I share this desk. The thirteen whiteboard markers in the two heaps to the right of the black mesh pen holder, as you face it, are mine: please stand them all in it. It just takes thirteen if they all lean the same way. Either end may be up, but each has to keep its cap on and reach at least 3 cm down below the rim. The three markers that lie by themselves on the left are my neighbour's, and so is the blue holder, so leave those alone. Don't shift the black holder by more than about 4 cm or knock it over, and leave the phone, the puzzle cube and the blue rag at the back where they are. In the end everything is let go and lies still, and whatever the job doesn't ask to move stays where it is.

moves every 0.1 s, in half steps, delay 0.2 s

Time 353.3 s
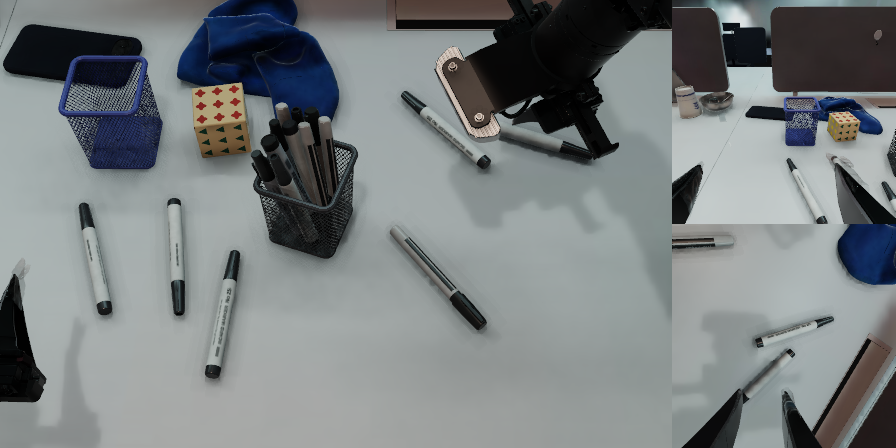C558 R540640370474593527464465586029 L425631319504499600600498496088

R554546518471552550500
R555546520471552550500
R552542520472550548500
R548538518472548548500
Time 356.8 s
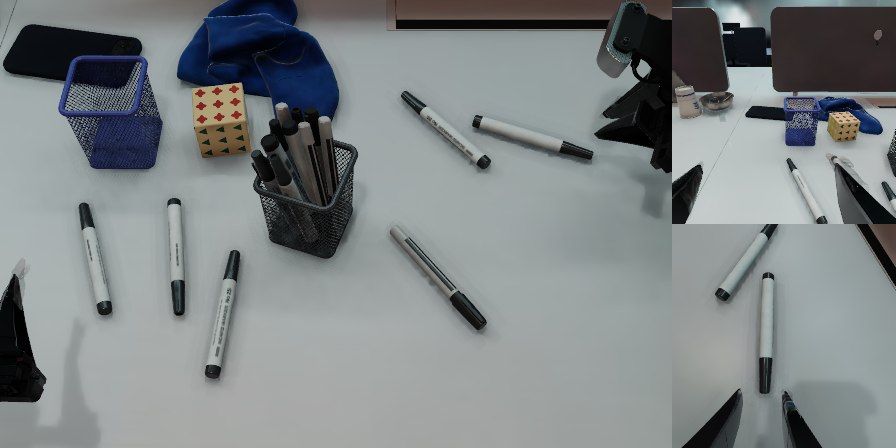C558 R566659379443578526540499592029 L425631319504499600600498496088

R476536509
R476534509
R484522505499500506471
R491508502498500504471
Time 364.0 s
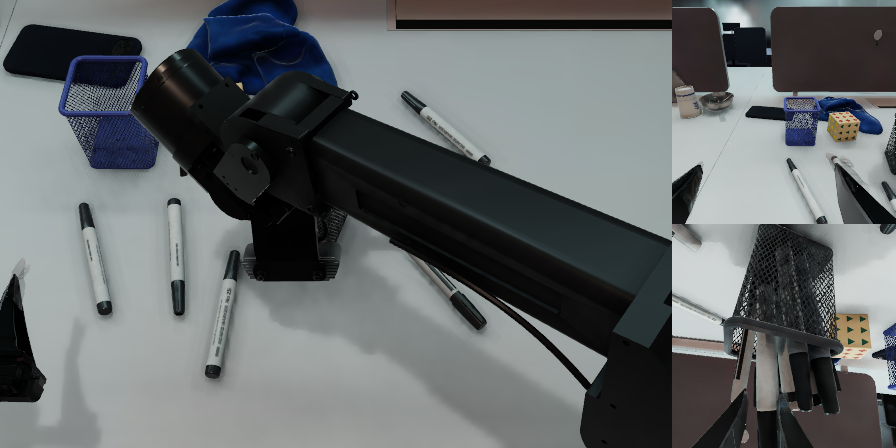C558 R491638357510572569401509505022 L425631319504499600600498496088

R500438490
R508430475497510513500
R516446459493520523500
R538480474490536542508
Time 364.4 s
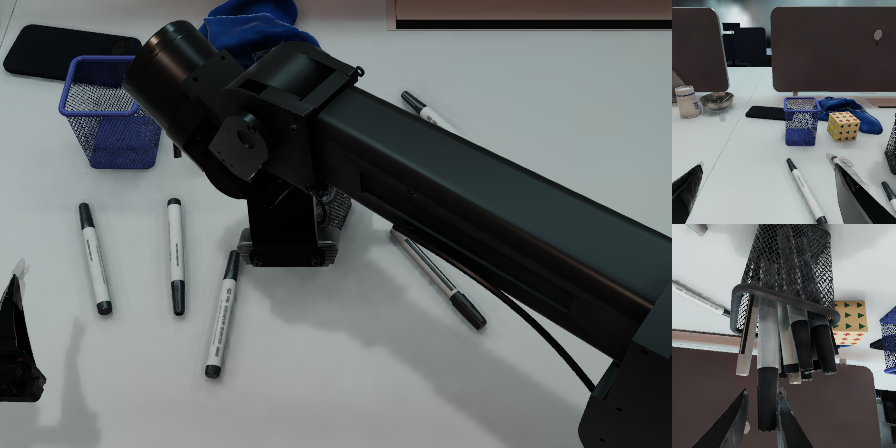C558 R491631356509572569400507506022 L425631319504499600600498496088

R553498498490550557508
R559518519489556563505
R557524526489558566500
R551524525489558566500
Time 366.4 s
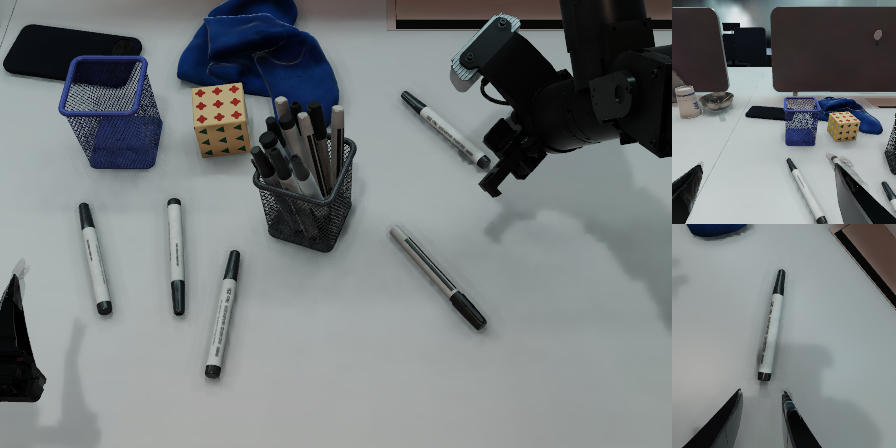C558 R539655374467581549570486570029 L425631319504499600600498496088

R492498506499506514500
R493494503501500507500
R491494502502498506500
R493494501
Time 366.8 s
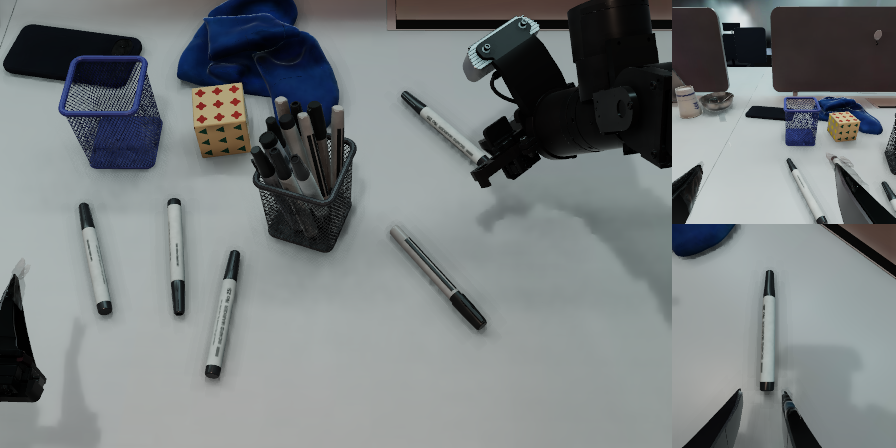C558 R539658375463578550578498562029 L425631319504499600600498496088

R493494501
R494494502
R493494501
R493494501
R493494501
R493494501
R494494502
R496496501
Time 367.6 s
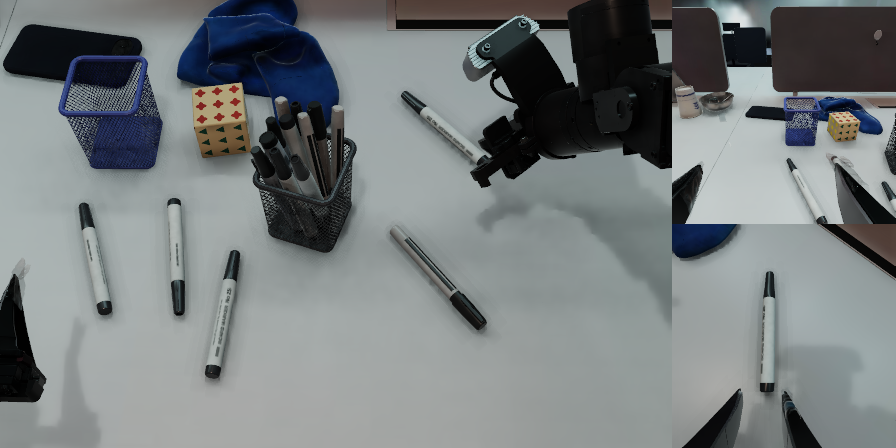C558 R539658375462578550578498562029 L425631319504499600600498496088

R498496501
hold
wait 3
R495522509500500500500
R491546515497498497500
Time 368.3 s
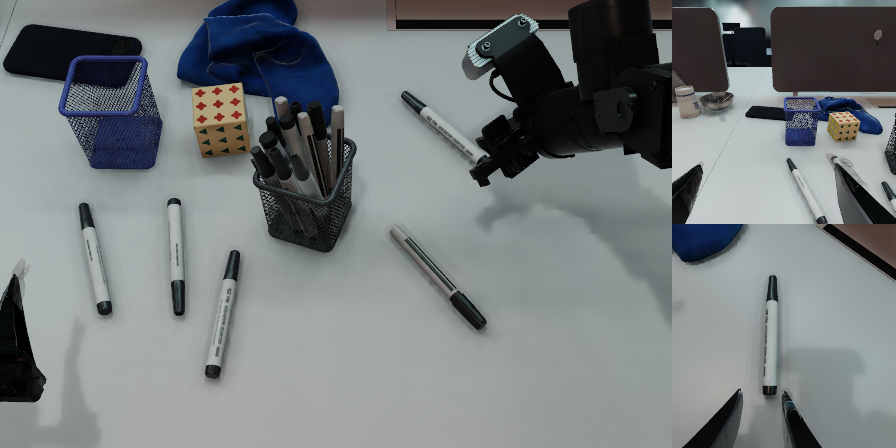C558 R538658375461577550578499563029 L425631319504499600600498496088

R491554518
R491544518
R488532520
R488532520
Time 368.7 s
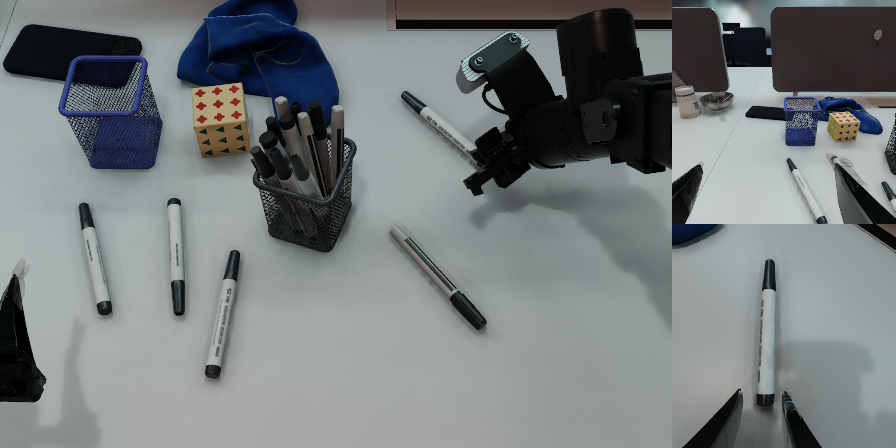C558 R537665377461579548578501563029 L425631319504499600600498496088

R493520513502500499471
R498508507502502499471
R499500506502502499485
R500502503500502497487
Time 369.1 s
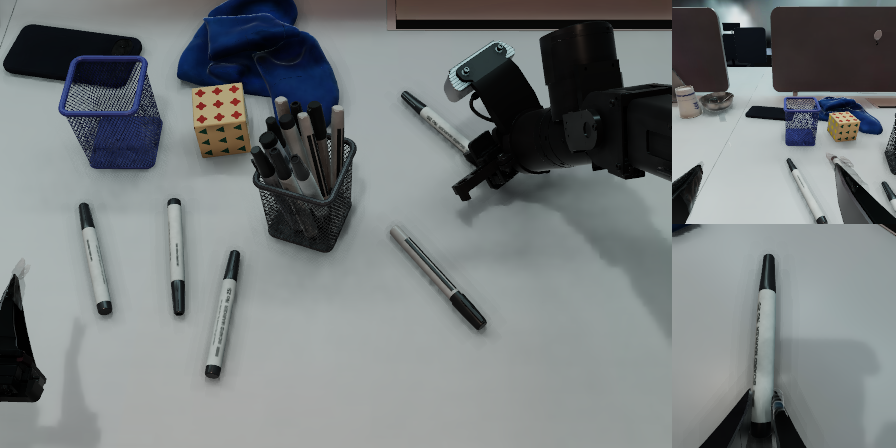C558 R536670379460578548577500564015 L425631319504499600600498496088

R501502502500500497487
R501502502499500498487
hold
hold
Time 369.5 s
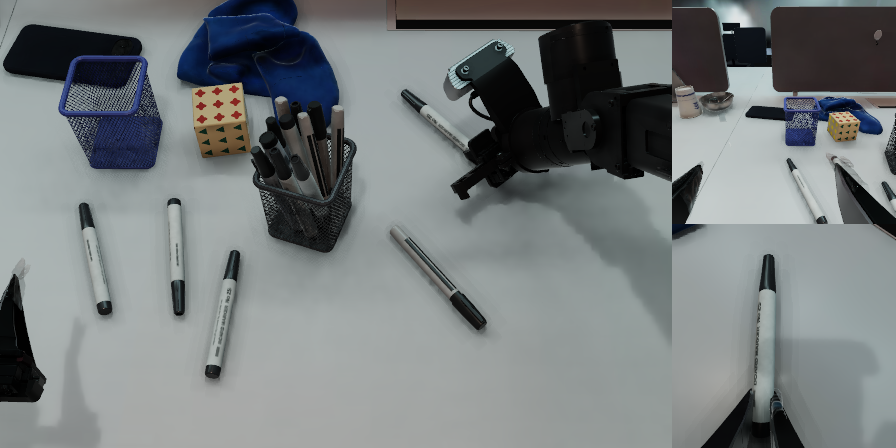C558 R535670379461578549578500563014 L425631319504499600600498496088

R503472495
R507438489
R507414474509484482490
R505408462516470469490
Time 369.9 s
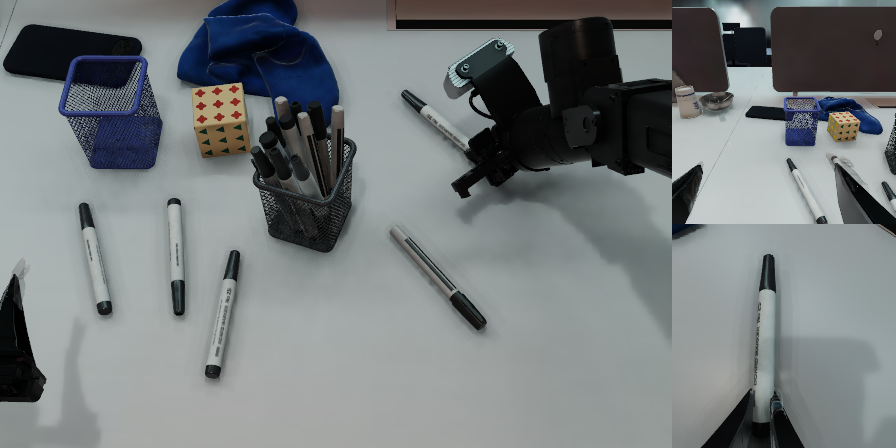C558 R536668379461579547577501563014 L425631319504499600600498496088

R507428448520456455490
R502442439521448447490
R504450438520444442490
R504454438520444442490
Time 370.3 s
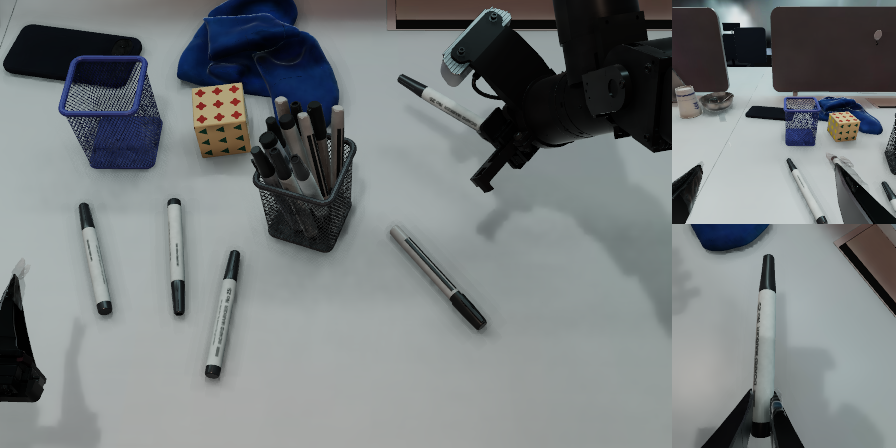C558 R536651372466581549562480576014 L425631319504499600600498496088

R499458442520442442490
R494458445521442440490
R485458450519440441490
R481458454518440439490
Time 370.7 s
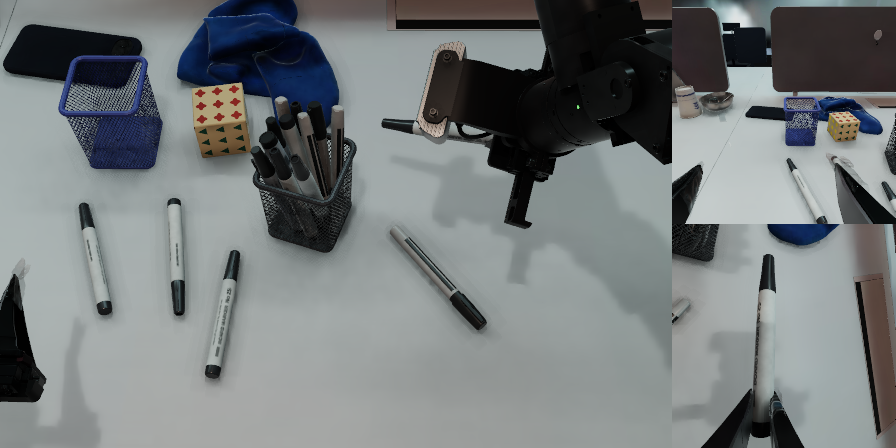C558 R534641362476584549520455587014 L425631319504499600600498496088

R474456459518442439490
R470456463519442441490
R465456466518442439490
R460456470518442439490
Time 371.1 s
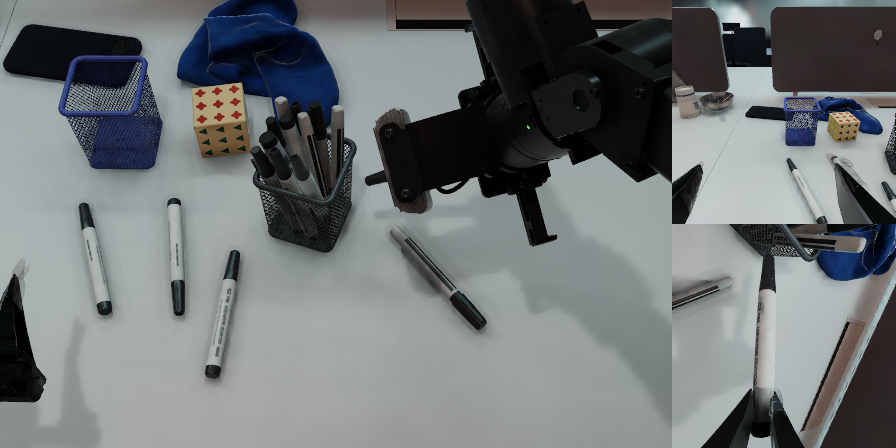C558 R528633353486584552469447579014 L425631319504499600600498496088

R456458474515444439490
R454464475514446437490
R454466475514446437490
R453464477515446436490
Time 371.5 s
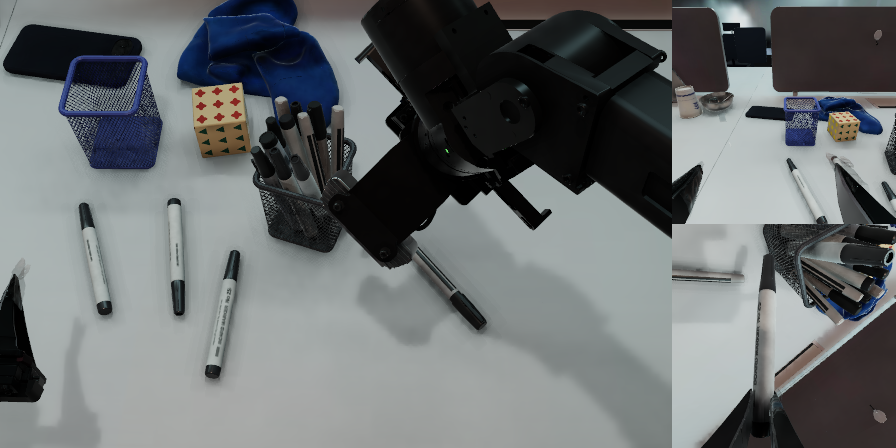C558 R517624347494581558427457553014 L425631319504499600600498496088

R455464480514448437490
R458464480514452437490
R472472484511462447490
R481478490510472458490
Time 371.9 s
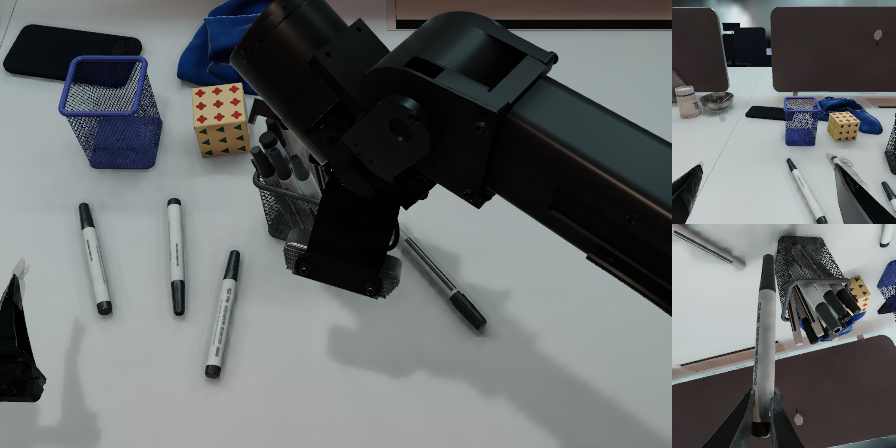C558 R505617342500577564403484519014 L425631319504499600600498496088

R497488497507486474490
R506494501505494483490
R510496502502500490490
R507496502502500493490
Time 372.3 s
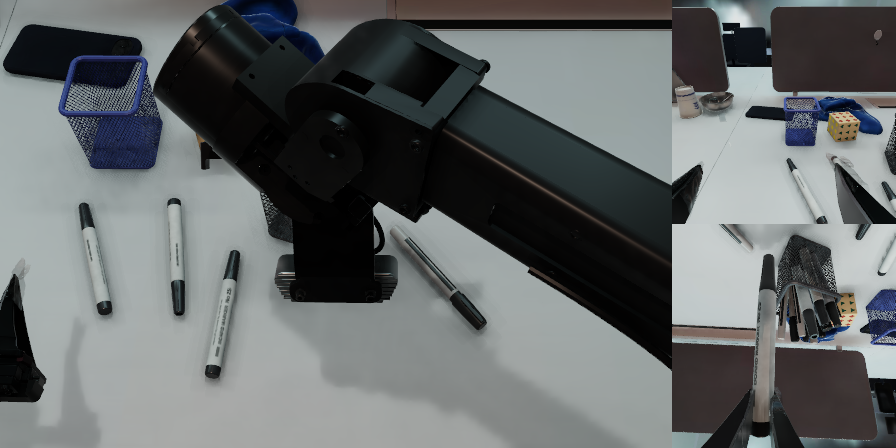C558 R500615340504574567400502503014 L425631319504499600600498496088

R507498502503500495490
R507498502503500495490
R507498502503502495490
R507496502503502495490
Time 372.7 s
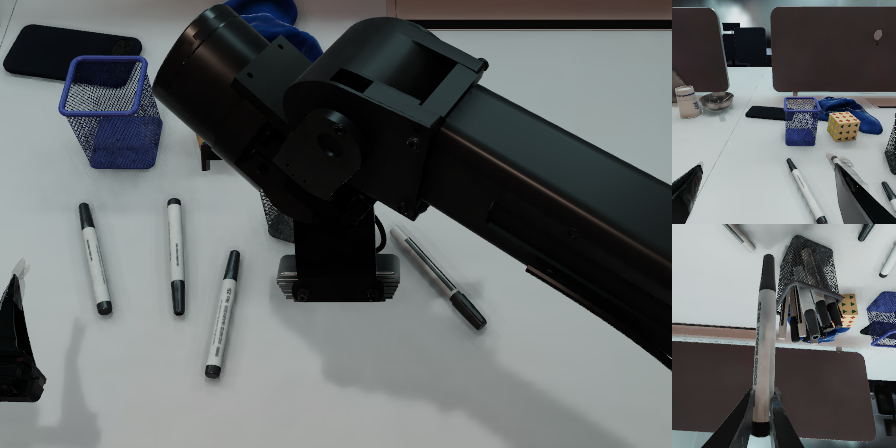C558 R500615340504574567400504502014 L425631319504499600600498496088

R507496502503502495490
R507496502503500495490
R507496502503500495490
R507496502503502495490
R507498502503502495490
R507496502503502495490
R507498502503500495490
R507498502503500495490
R507498502503502495490
R507494502503502495490
R507494502503502495490
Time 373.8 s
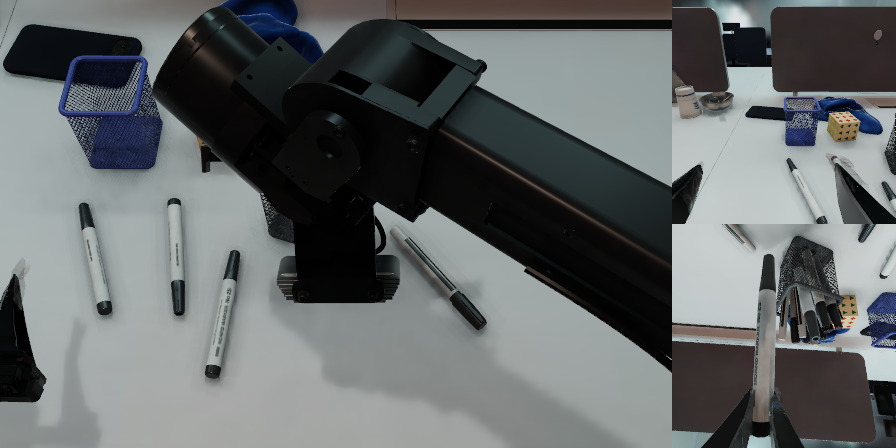C558 R500615340504574567400504502014 L425631319504499600600498496088

R507496502503500495490
R507500502502500493490
R507500502503502495490
R507498502503502495490
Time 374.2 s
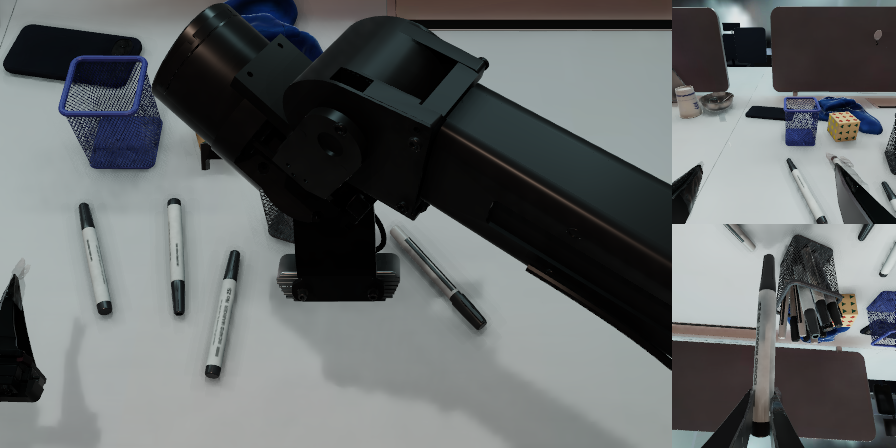C558 R500614340504574567400504502014 L425631319504499600600498496088

R507498502503502495490
R507498502503500495490
R490504529508500494490
R473508555512500493490
R469508566512500493490
R477502560509500492490
R483498555508500494490
R483502552505502493490
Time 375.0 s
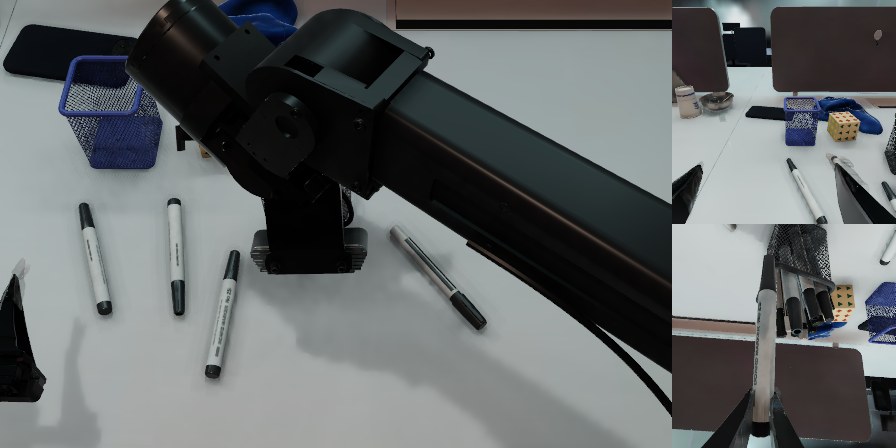C558 R494617349504571570400504502014 L425631319504499600600498496088

R492522535502502493490
R503542513501500492490
R507552502502500493490
R507548499
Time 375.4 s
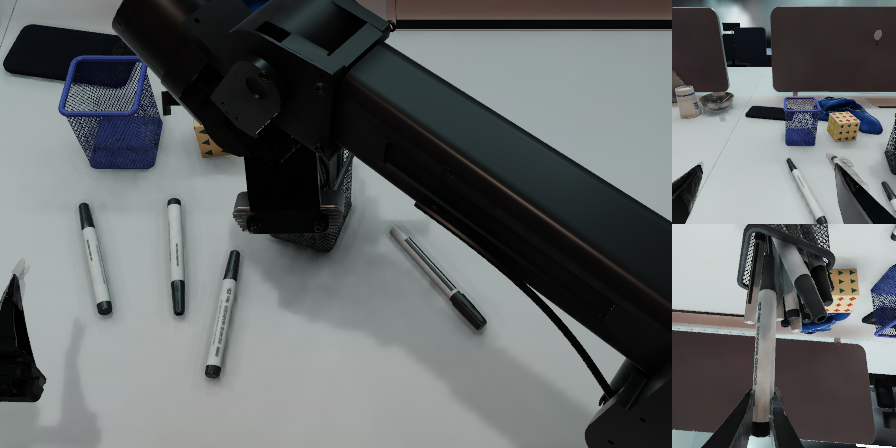C558 R491620357506570571400506502014 L425631319504499600600498496088

R507544499507500502490
R507546497507500502490
R510542497
R512540496
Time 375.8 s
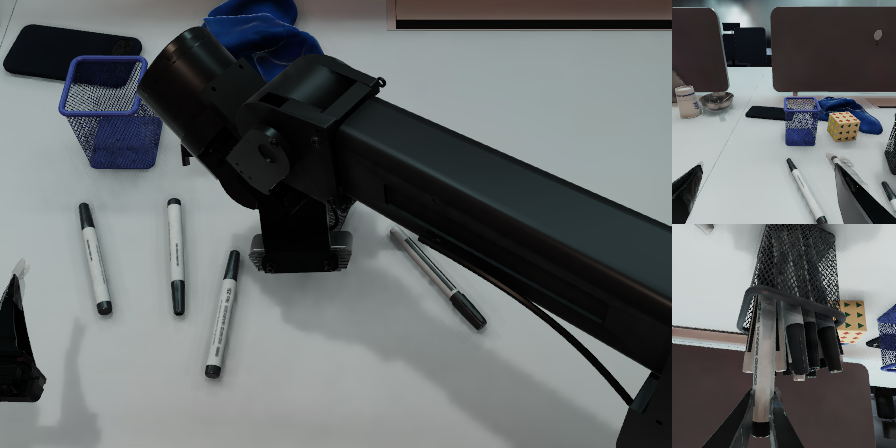C558 R492633355507571570400508502014 L425631319504499600600498496088

R512520498
R508502501
R506494501
R506492501
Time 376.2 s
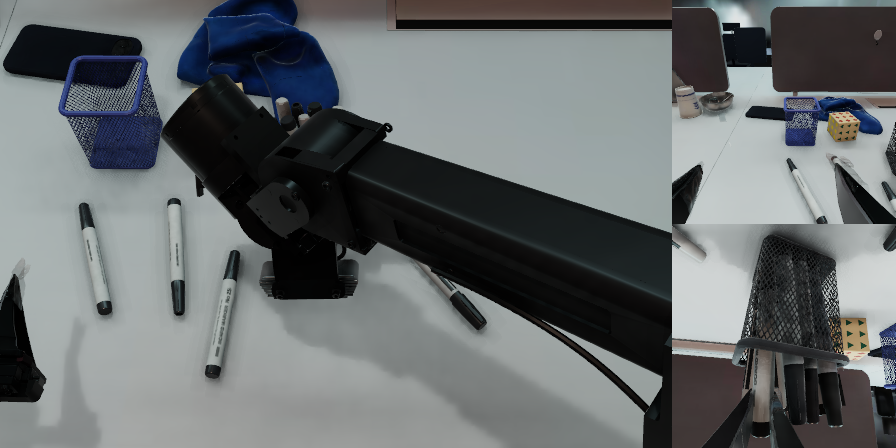C558 R493640354505570571400506502014 L425631319504499600600498496088

R506492501
R506492501
R506492501
R507492499
R506492501
R506494501
R507494499
R507494502
R506494501
R506494501
R506494501
R506494501
R507494499
R506496501
R506496501
R506496501
R506498501
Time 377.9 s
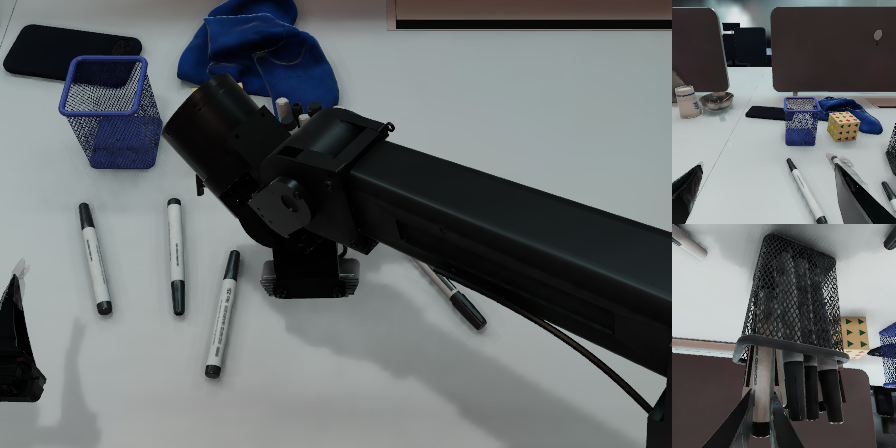C558 R493640354505570571400506502014 L425631319504499600600498496088

R506498501
R506496501
R506498501
R506498501
R506496501500502497514
R506496501500502497509
R506498501500502497506
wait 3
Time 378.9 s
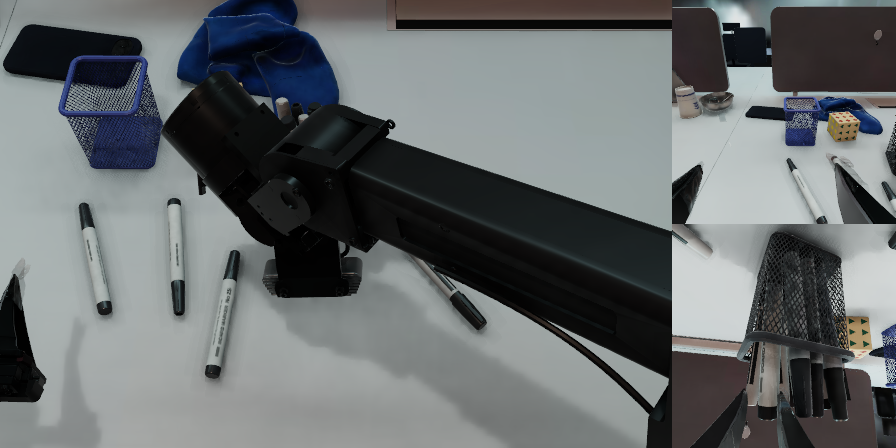C558 R494639354506570571400507502023 L425631319504499600600498496088

R500470497
R501438494
R504430466500508510500
R511440437496518521500
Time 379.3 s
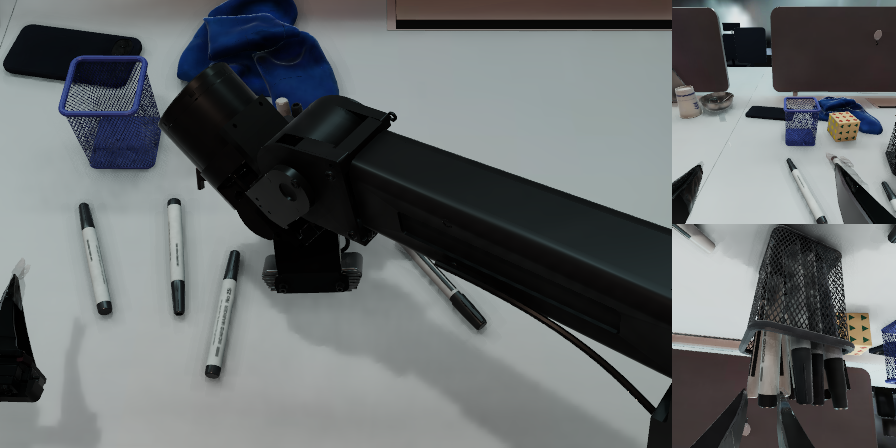C558 R494635354506570572400507502023 L425631319504499600600498496088

R523470440493534542507
R536496458491548559507
R539520471489554566505
R536524478489556568500
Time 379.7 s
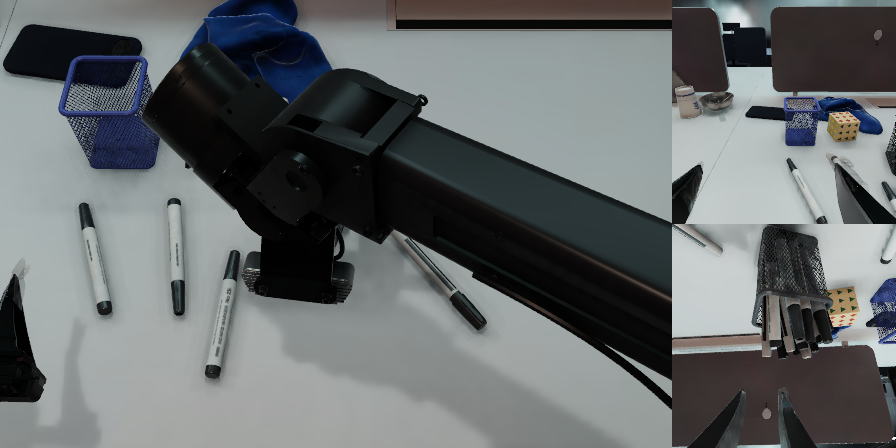C558 R496625345504571570402490515026 L425631319504499600600498496088

R533524481487558570500
R530522480485558571500
R530526480485558571500
R530526480486558568500
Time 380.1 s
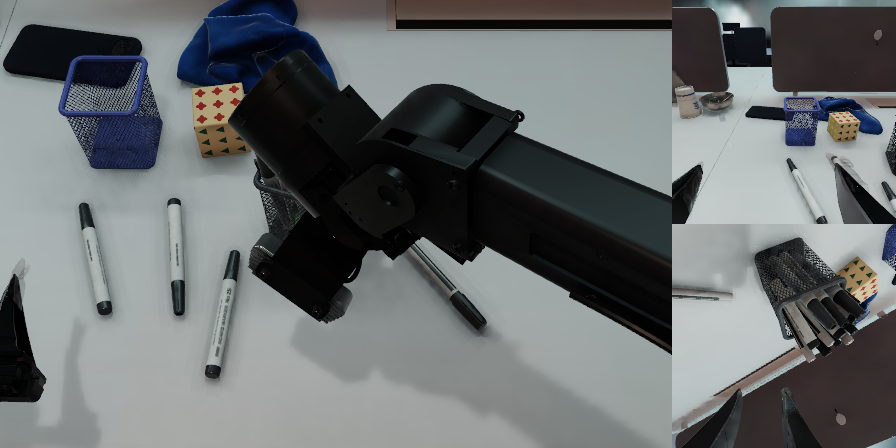C558 R506629342499577564425457550029 L425631319504499600600498496088

R528528480486558568500
R529528482483560568500
R529530482480560568500
R528530480480560568500
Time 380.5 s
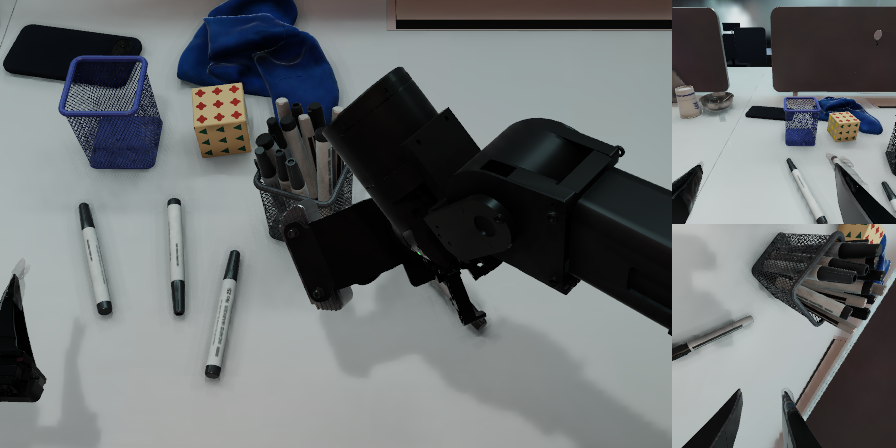C558 R514633338491580559470441575029 L425631319504499600600498496088

R528532480479558566500
R527532483478558564500
R526534484478558564500
R526534481478558564500
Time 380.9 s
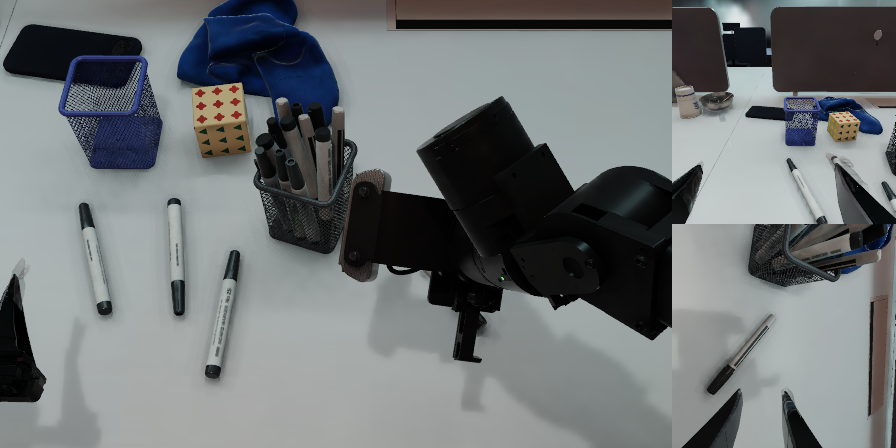C558 R523640334482582555523449583029 L425631319504499600600498496088

R525532483475554561500
R523530484474552560500
R516524487481542549500
R508518491485530538500
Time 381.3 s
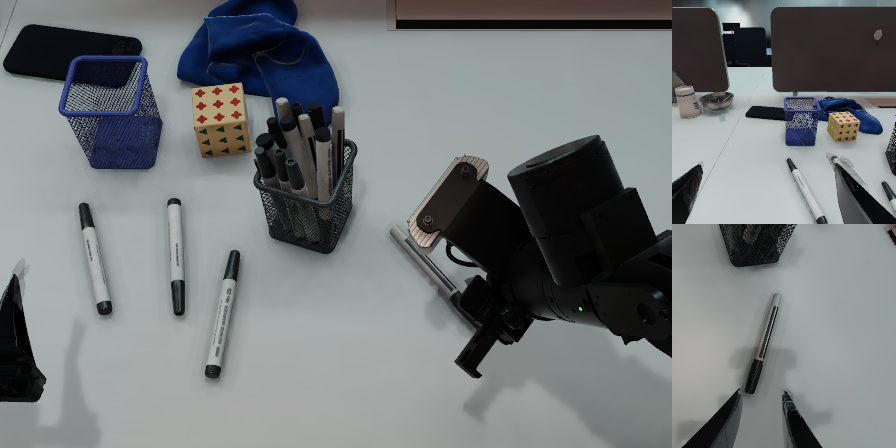C558 R531647330473581551566477571029 L425631319504499600600498496088

R499506498492516525500
R492500499496506514500
R492498499498500507500
R492500499
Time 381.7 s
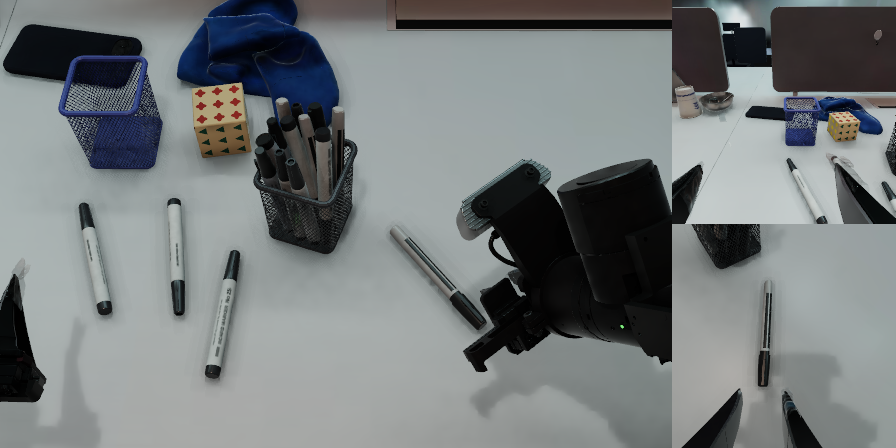C558 R534650328467580550581496559029 L425631319504499600600498496088

R492500499
R494500499
R494500499
R492500499
R492500499
R494500499
R494500499
R492500499
R492500499
R492500499
R494500499
R494500499
R492500499
R492500499
R494500499
R494500499
R492500499
R492500499
R494500499
R494500499
R492500499
R487526503
R483552508
R482570509499498506500
R480566514502498506500
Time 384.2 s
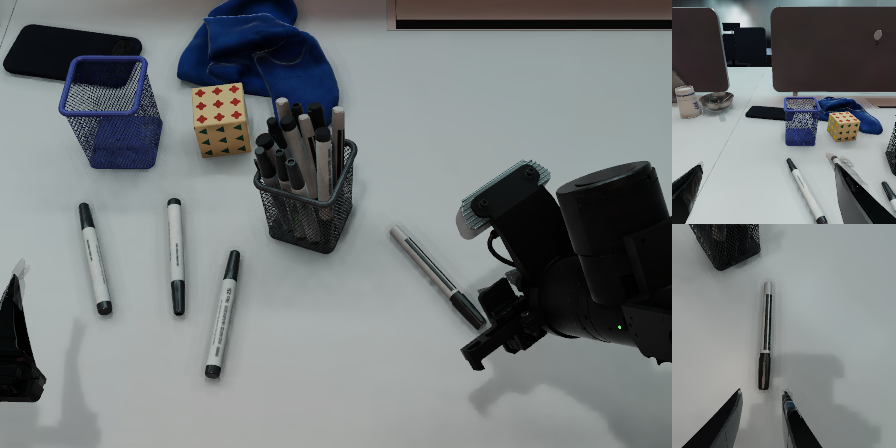C558 R534653329467580550581497558029 L425631319504499600600498496088

R480550516503498507500
R480536516503498507500
R479530515502498506500
R479532515
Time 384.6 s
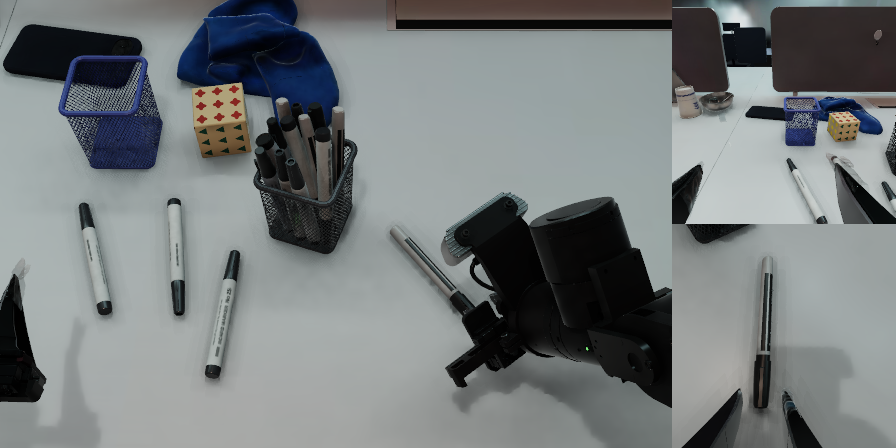C558 R532665331467580550581497558029 L425631319504499600600498496088

R483520508501500504471
R491508502501500504471
R496502501501500504484
R496502501500500503486
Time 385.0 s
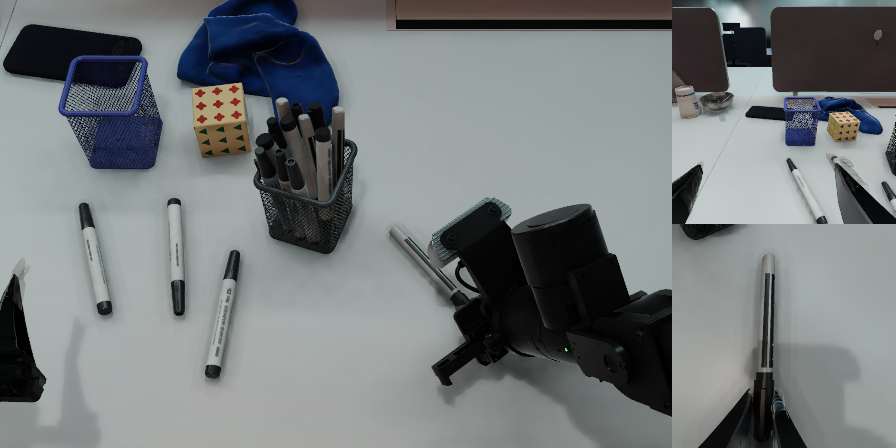C558 R530670333466580550581498559015 L425631319504499600600498496088

R494502499500500503486
R494502499500500503486
R496502501
R496502501
R499470496
R502438490
R501414486507486489490
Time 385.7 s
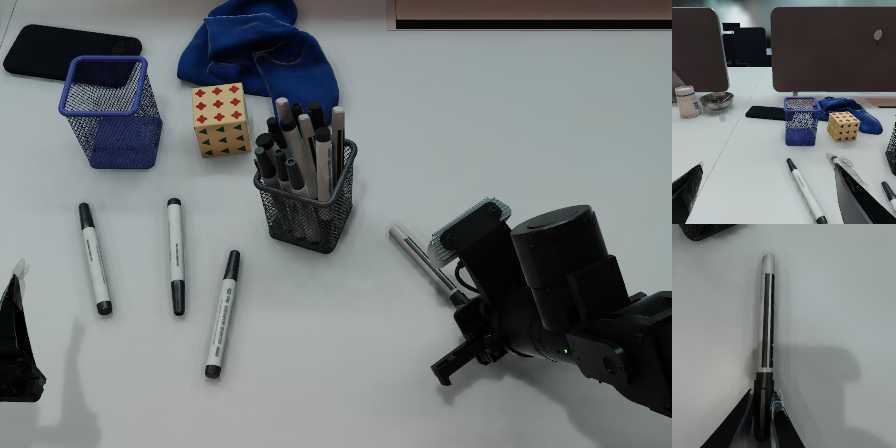C558 R530669333466580550581498558014 L425631319504499600600498496088

R502416480511474476490
R500432477516458459490
R500442477519450451490
R491452486522444444490
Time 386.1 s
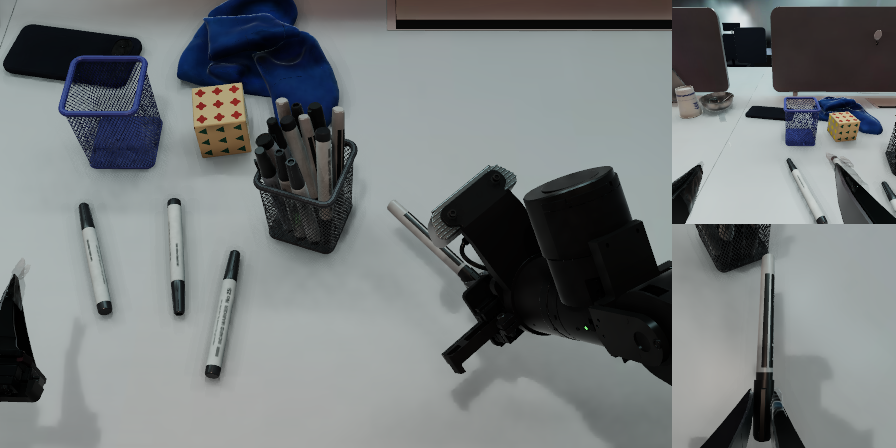C558 R530653331468579552574487565014 L425631319504499600600498496088

R485454494523442443490
R478458502522440441490
R477462506519440441490
R472464510518440439490
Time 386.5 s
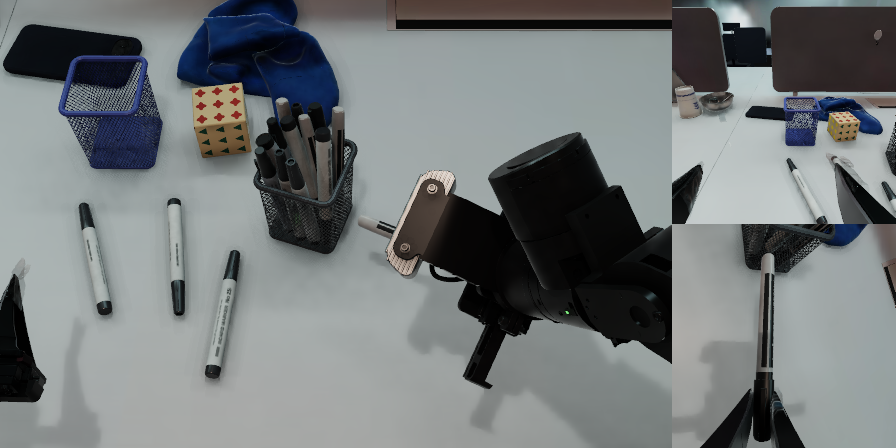C558 R527641330477581554538456581014 L425631319504499600600498496088

R470464511518440439490
R470466514516442441490
R470466514515442439490
R469468515513442440490
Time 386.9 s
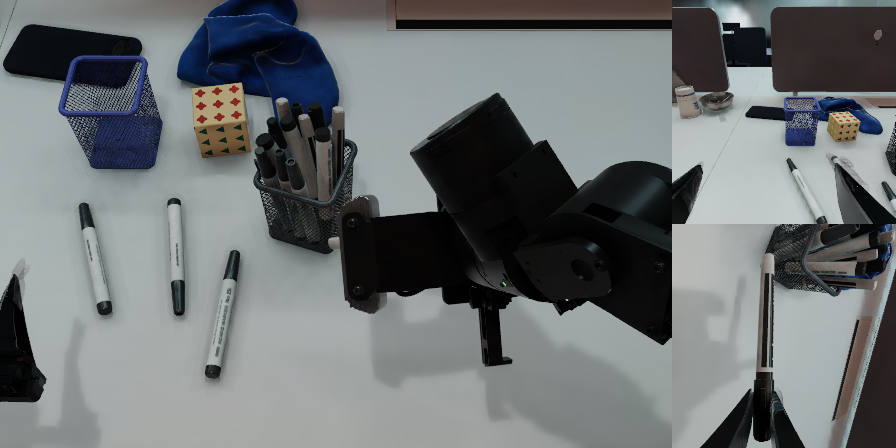C558 R521633332486581557486441580014 L425631319504499600600498496088

R467468516512440439490
R467468516511442437490
R467468516512442436490
R469468515510442436490
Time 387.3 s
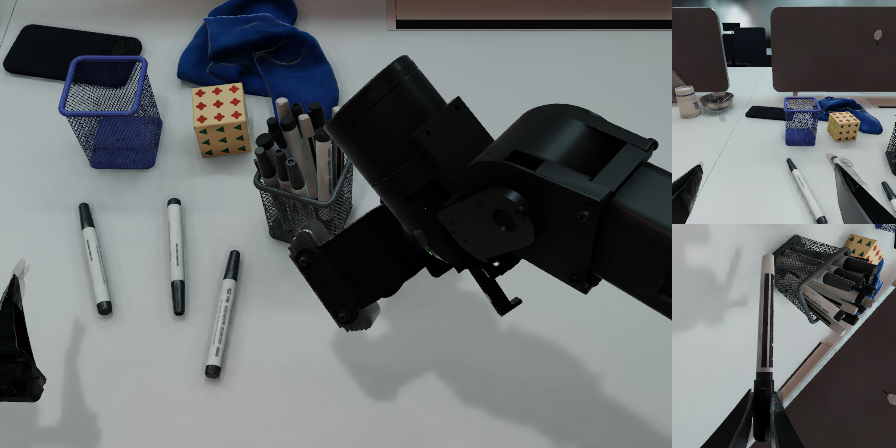C558 R514625336494579561439449561014 L425631319504499600600498496088

R468468518508442434490
R470470517507446435490
R473472514508450437490
R479478509505460449490
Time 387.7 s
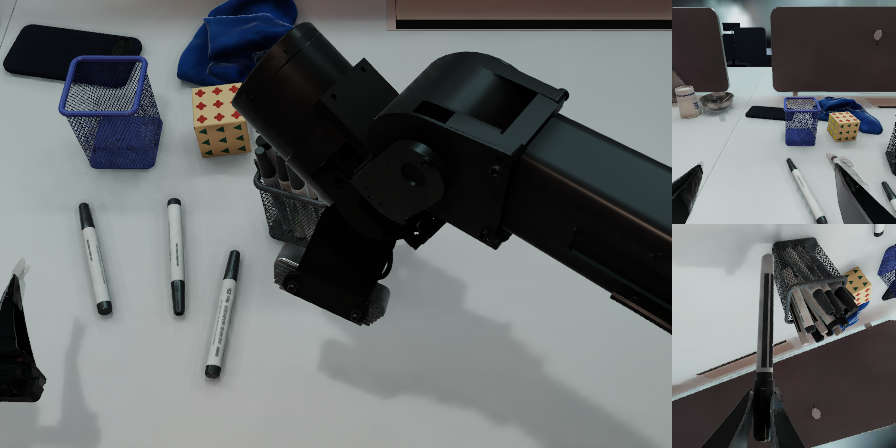C558 R506618339501576565407476529014 L425631319504499600600498496088

R483484508503468459490
R492494506501482476490
R498502501500492487490
R500504500501498494490
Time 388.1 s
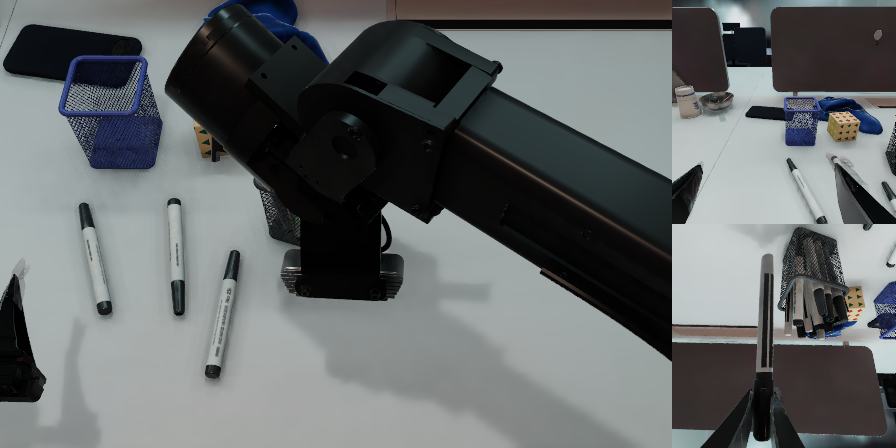C558 R502614341505573569400502506014 L425631319504499600600498496088

hold
R498504501
R497504500
R497504500
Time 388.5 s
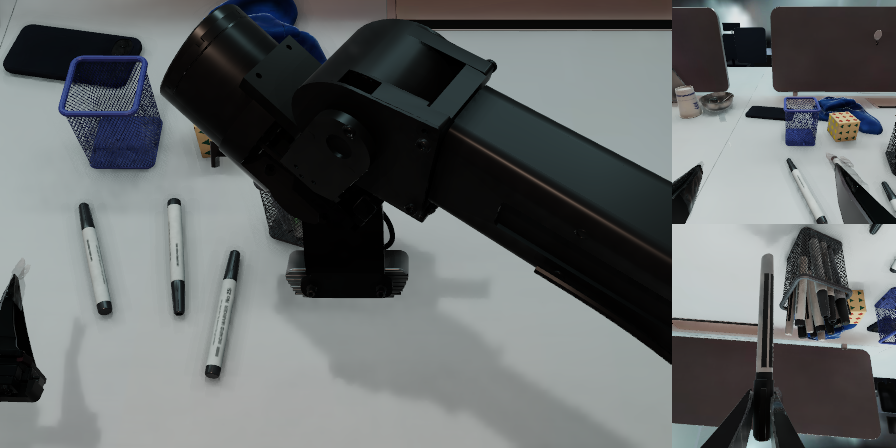C558 R502614341506572569400505504014 L425631319504499600600498496088

R498504501
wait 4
R478508523503500500490
R456510544506500501490
R453510553
R465502552
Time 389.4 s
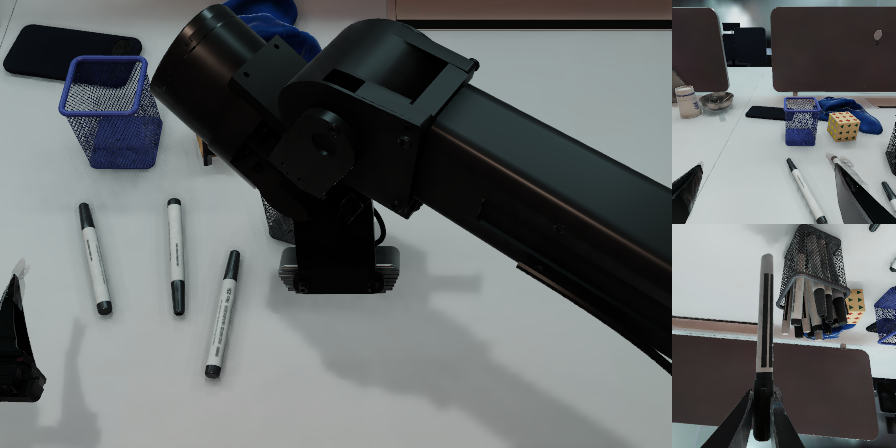C558 R499615343507572570400506503014 L425631319504499600600498496088

R475500549503500500490
R480506545
R487526526
R495542509
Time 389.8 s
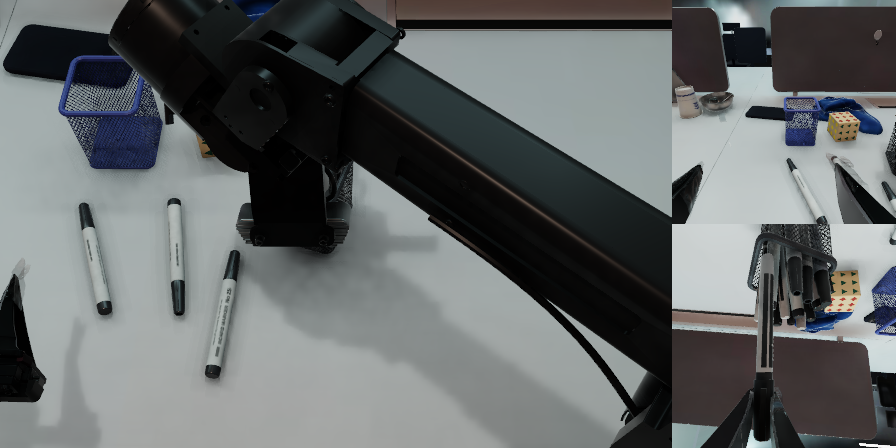C558 R492617354507569572400505504014 L425631319504499600600498496088

R496552498
R499548496502498506490
R501546494503498507490
R501548494502498506490
